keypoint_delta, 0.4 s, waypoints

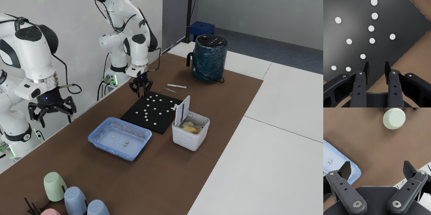R -374 622 689, 0 100 0, -95 0 -30, 88. L -105 837 1188, 0 100 3, -97 1 -24, 30. Camera 943, 1 62 79, 100 -1 0

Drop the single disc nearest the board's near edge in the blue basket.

R500500500 L528538584494499493503500493
